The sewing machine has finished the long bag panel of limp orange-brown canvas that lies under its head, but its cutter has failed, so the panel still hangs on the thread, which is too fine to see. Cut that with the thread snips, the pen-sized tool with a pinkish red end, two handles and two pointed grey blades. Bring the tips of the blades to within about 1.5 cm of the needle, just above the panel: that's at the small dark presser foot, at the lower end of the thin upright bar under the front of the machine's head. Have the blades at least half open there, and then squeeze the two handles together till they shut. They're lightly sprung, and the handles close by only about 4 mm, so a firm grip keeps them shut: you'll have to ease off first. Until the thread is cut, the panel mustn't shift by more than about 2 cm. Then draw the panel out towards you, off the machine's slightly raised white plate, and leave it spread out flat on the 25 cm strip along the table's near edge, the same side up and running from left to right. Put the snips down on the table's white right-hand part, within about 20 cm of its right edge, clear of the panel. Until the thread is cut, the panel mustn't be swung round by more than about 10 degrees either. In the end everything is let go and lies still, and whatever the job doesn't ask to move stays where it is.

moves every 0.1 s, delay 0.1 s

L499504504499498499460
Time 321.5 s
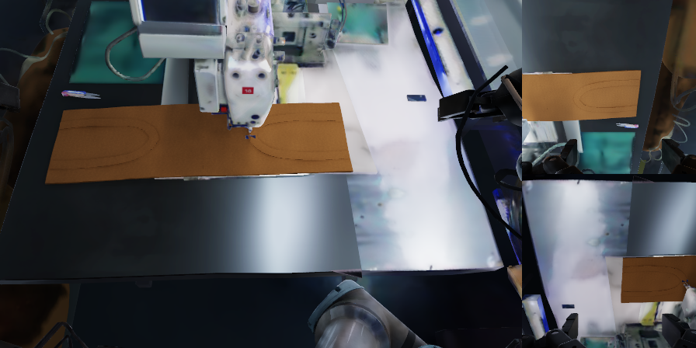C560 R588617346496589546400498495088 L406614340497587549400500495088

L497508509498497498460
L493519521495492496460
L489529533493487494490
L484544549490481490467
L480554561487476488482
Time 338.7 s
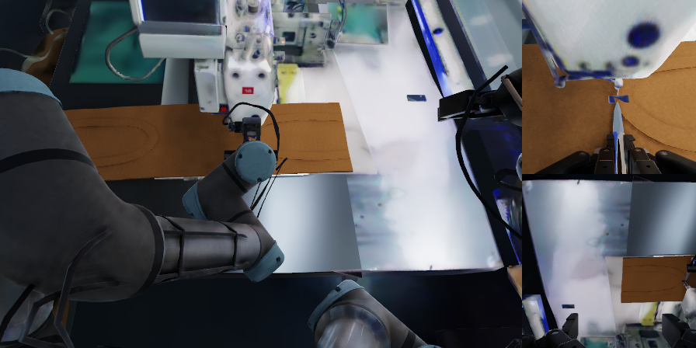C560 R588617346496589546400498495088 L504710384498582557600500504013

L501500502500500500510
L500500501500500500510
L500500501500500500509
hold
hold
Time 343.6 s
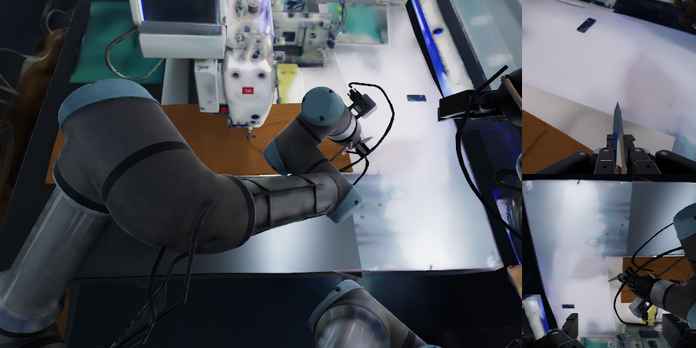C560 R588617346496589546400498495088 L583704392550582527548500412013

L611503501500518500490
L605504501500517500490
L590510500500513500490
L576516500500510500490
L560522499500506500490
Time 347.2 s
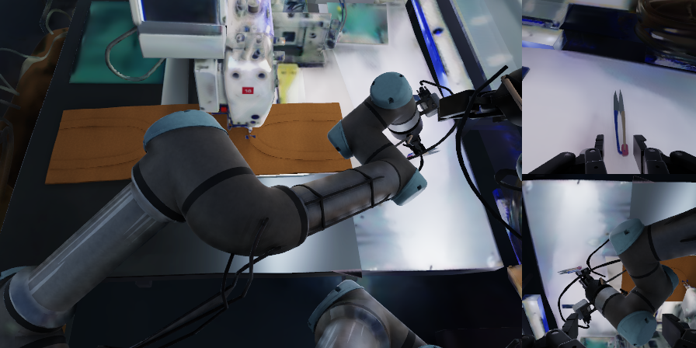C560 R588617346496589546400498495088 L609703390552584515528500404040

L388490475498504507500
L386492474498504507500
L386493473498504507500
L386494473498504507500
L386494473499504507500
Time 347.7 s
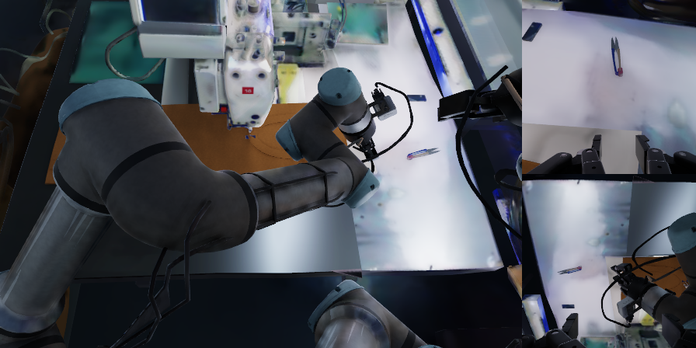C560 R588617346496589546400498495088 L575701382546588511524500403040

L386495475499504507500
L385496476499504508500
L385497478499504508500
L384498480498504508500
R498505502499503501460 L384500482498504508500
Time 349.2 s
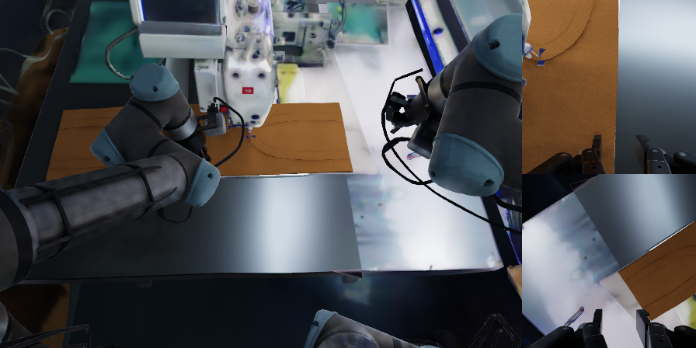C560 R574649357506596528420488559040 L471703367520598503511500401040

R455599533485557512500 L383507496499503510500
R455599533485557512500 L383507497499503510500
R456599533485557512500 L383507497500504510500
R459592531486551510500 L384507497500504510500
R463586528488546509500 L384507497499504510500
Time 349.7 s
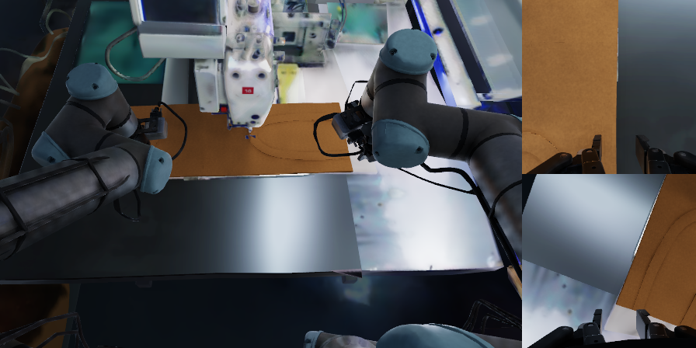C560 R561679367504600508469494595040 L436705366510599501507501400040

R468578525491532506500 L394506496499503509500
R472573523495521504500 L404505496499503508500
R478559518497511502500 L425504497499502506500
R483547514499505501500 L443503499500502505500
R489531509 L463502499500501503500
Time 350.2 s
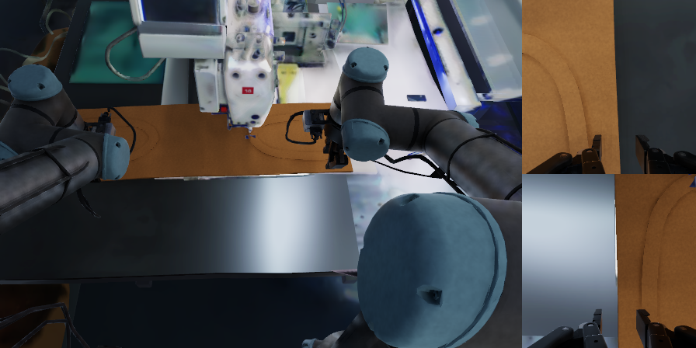C560 R552700374500600500496500600040 L407707364502600500504500400040

R493519505 L478501500
R496510502 L488500500
R498505501 L494500501
R499503500 L497500501
hold
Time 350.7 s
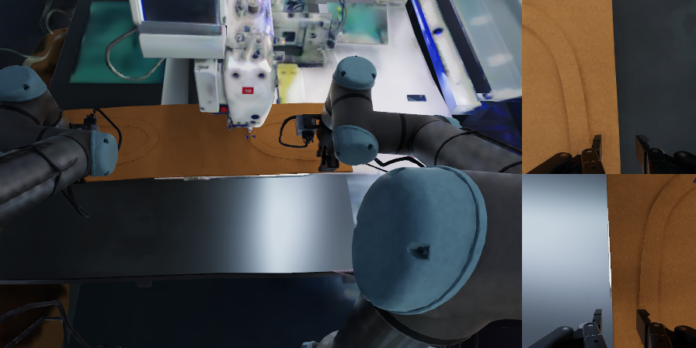C560 R550705375500600500496500600040 L402707364500600500504500400040

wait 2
R501498500
R501498500
R501498500
R501498500
hold
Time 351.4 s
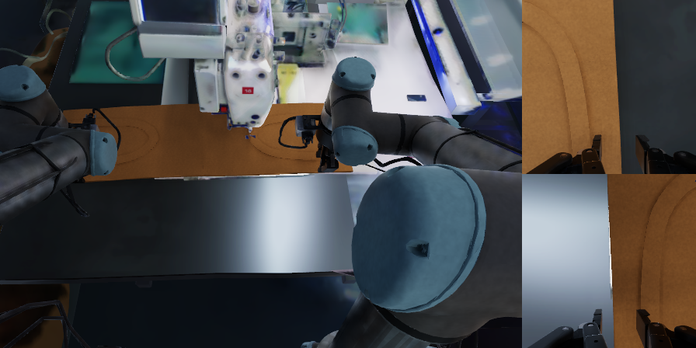C560 R550705375500600500496500600040 L401707364500600500504500400040

hold
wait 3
R500506500 L500505500
R500511500 L500510500
R500516500 L500516500
R500521499 L500520500
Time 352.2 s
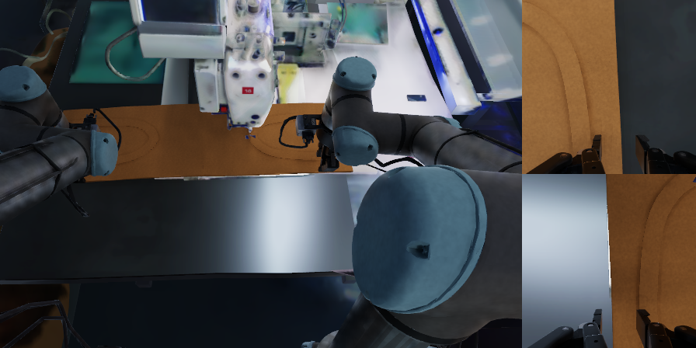C560 R550706375500600500496500600040 L402709364500600500504500400040

R500521499 L500520500
R500521499 L500519500
R500516499 L500514499
R500511499 L500510499
R500507499499500500460 L500506499500500500460
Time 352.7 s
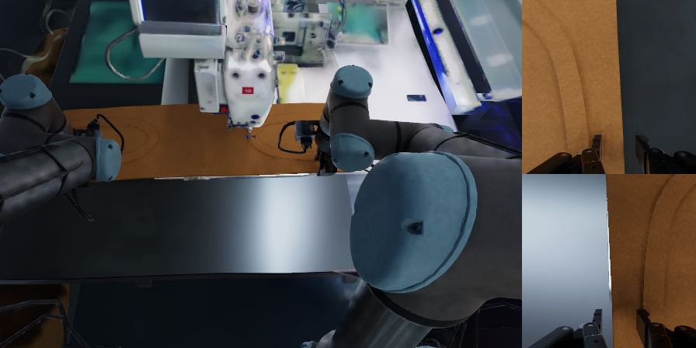C560 R550711375500600500496500600040 L402714364500600500504500400040

R500504499499500500460 L500504499500500500460
R500503499499500500460 L499502499500500500460
R500502499
R500502499500500500470 L499501499499500500468
R500501499500500500485 L499501499499500500482
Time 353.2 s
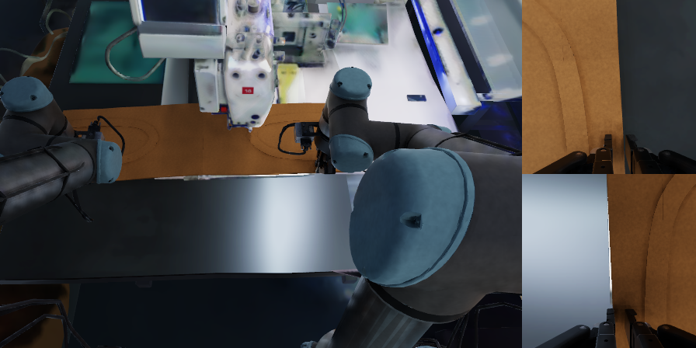C560 R550712375500600500496500600009 L402714364500600500504500400009

R500501500500501500491 L499501499499500500491
R500501500500501500491 L499500500500500500490
R500500500500501500491 L499499500500500500490
L500499500
hold
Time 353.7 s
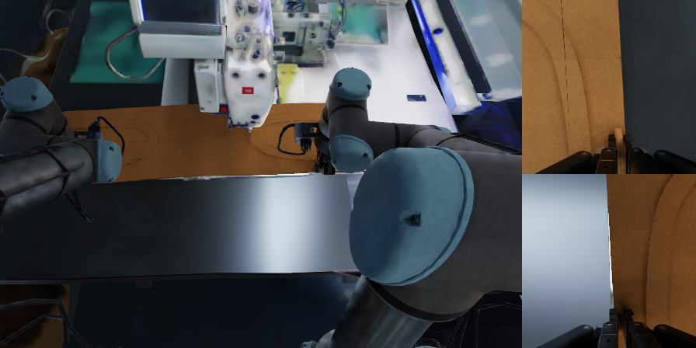C560 R550713375500600500497500600009 L402715364500600500504500400009

hold
hold
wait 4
R500498495 L500498496
R500497489 L500498492
R500496473 L500496478
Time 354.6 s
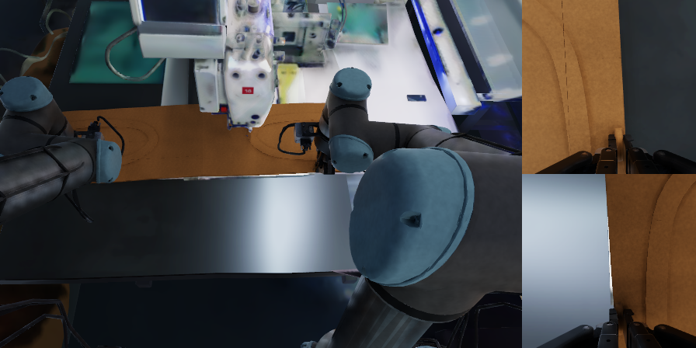C560 R550712375500600500497500600009 L401714364500600500504500400009

R500495459 L500495466
R501497445 L501495451500501500491
R501499434500501500491 L501496441
R501500427 L501498434
R500501423 L501499430500502500491
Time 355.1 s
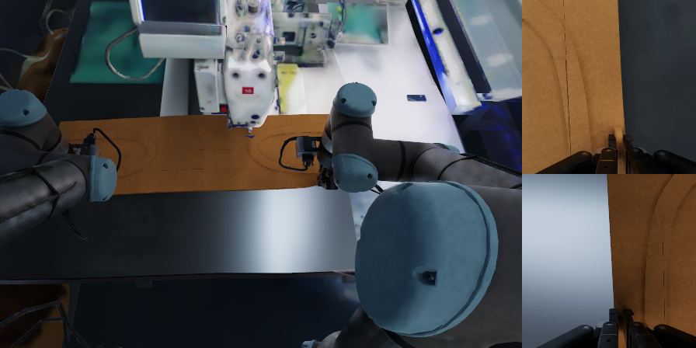C560 R551711360500600500497500600010 L402713351500600500503500400009

R500502422500502500491 L501499429
R500502421 L501500428
R500503421 L501500428
R500503421 L502501427500502500491
R500505426500501501491 L501502431
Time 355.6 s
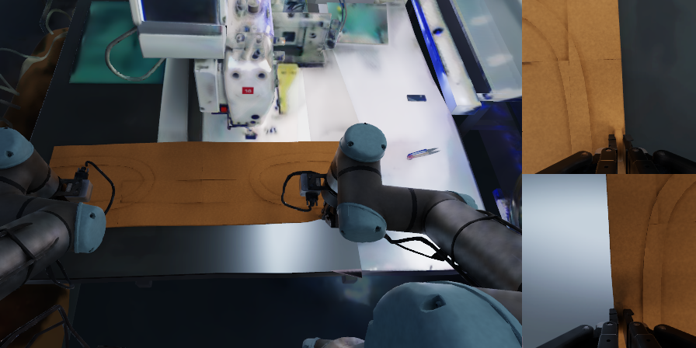C560 R552711337500600500499500600009 L403712329500600500502500400009

R500507430 L501504436
R500509436 L501506442
R500511440499501501491 L501508446
R500510451 L501508456500501500491
R500509460 L501507464
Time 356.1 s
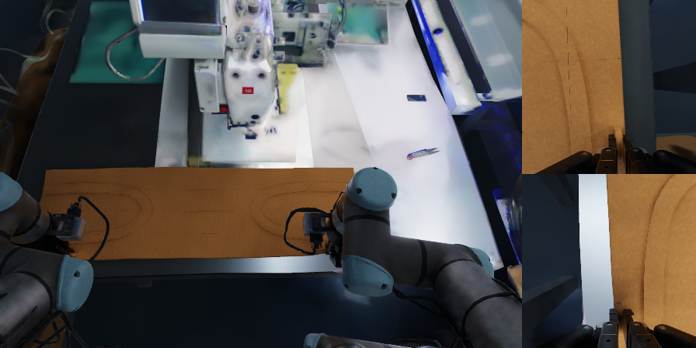C560 R552713317500600500500500600009 L403713311500600500501500400009

R499507473 L501506476
R499505483 L500504485
R499503490 L500503492
R499502495 L500502496
R499501497 L500501498
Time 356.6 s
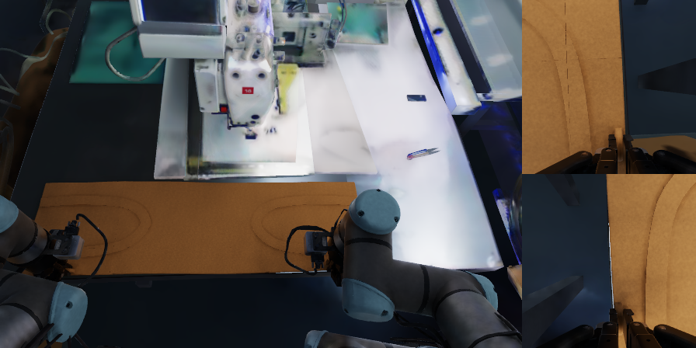C560 R553715310500600500500500600009 L403715306500600501500501400009

hold
hold
hold
hold
hold
R500500501501501500526 L501500500500501500526
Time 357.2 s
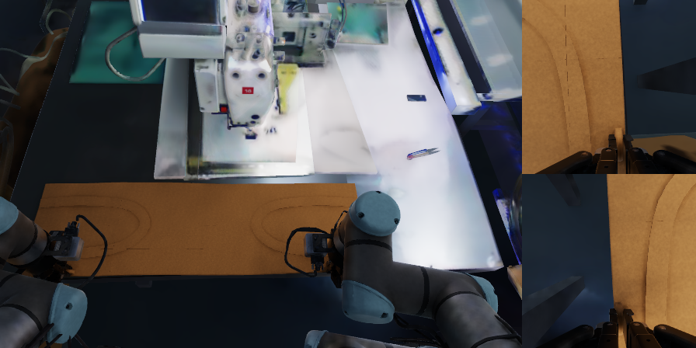C560 R553715310500600499500501600009 L403715305500600500500500400009

R500500501501501500526 L501500500500501500526
R500500501501501500526 L501500500500500500526
R500500501500500500526 L501500500500500500526
R501500500500500499520 L500500500500500500523
L500500500500500500508
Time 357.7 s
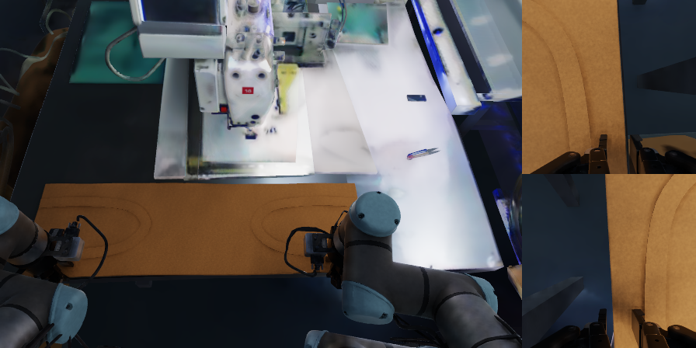C560 R552715310499600500501500600035 L404715305500600500499500400035

hold
hold
hold
hold
hold
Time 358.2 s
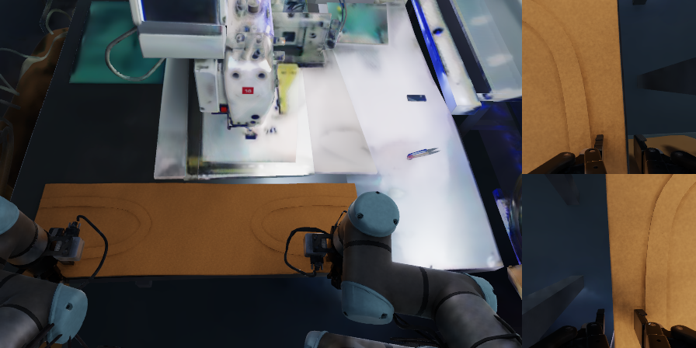C560 R553715310500600500501500600035 L404715305500600500499500400035

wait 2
R499495500 L500495500
R499490500 L500490500
R499475502 L500475503
R500462505 L500461506
R500445514 L500444515
R500432522 L499431523
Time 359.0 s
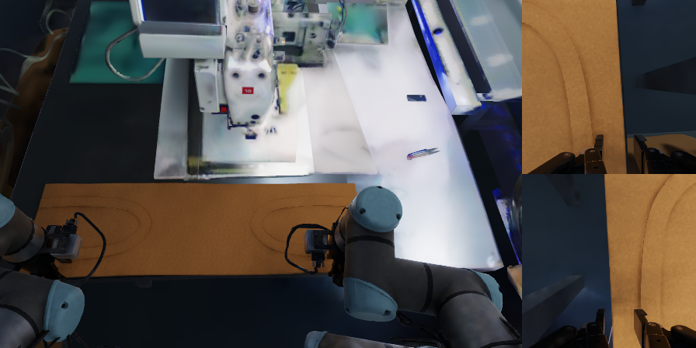C560 R553708311500600500501500600035 L404709306500600500499500400035

R499429526 L499428527
R499430527 L499430528
R499444522 L500443523
R499456517 L500455518
R499472511 L500471512
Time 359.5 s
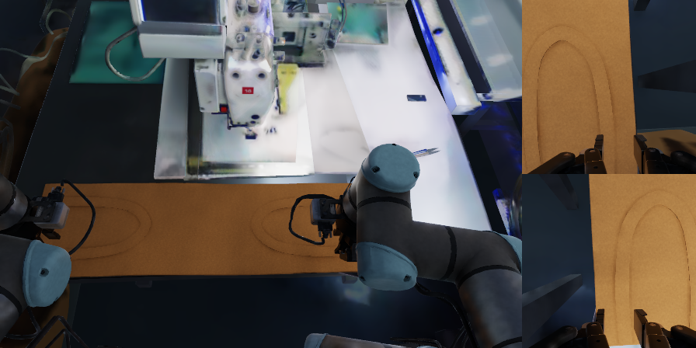C560 R552689319500600500501500600035 L403689313500600500499500400035

R499483506 L500482508
R500491503 L500490504
R500496501 L500495503
L500497502
hold
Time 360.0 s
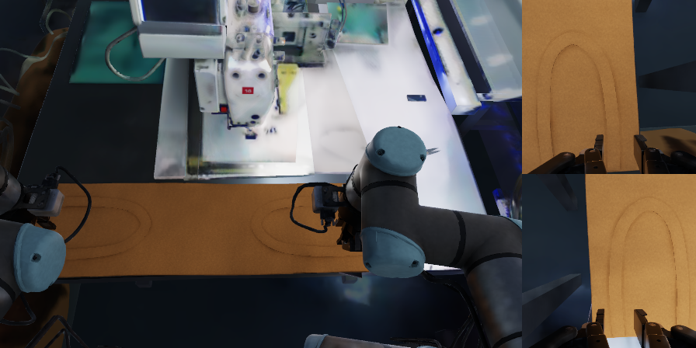C560 R552685320500600500501500600035 L403685315500600500499500400035

hold
hold
hold
hold
hold
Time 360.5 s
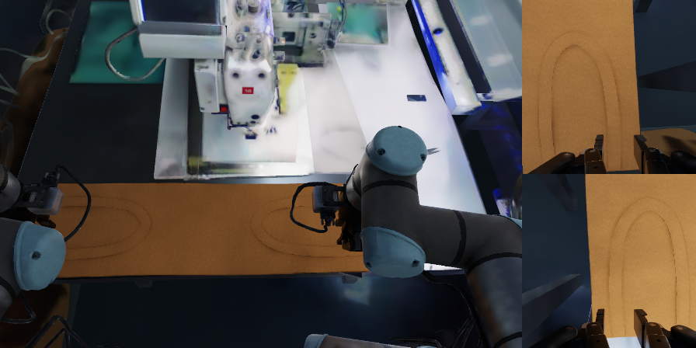C560 R552685320500600500501500600035 L403685316500600500499500400035

hold
hold
hold
hold
hold
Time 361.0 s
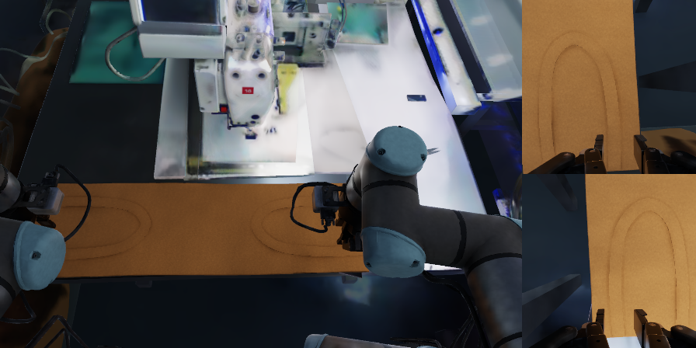C560 R552685320500600500501500600035 L403685316500600500499500400035

hold
hold
hold
hold
hold
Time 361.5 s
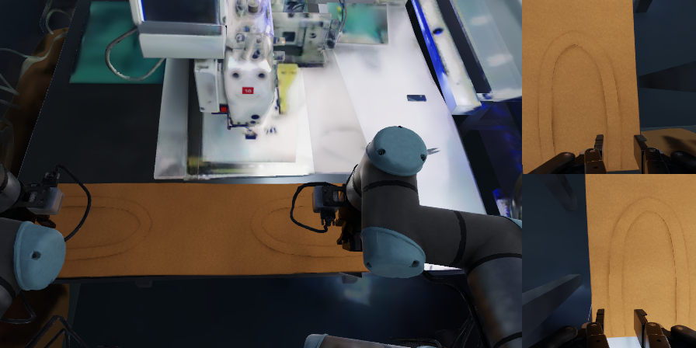C560 R552685320500600500501500600035 L403685316500600500499500400035

done
